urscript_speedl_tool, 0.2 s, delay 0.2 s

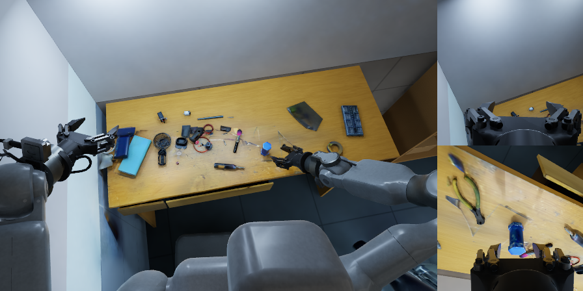R 240 1134 461, -42 75 52, -78 1 -63, 58. L -289 687 358, 18 58 80, 97 1 -23, 89. Camera 1222, 1 92 40, 100 -1 0

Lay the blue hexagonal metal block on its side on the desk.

speedl(in_tool([-0.001, 0.000, 0.053, 0.00, 0.00, 0.00]), a=5) # right
rq_move(88) # right
speedl(in_tool([0.000, 0.000, 0.000, 0.00, 0.00, 0.00]), a=5) # left
rq_move(0) # left
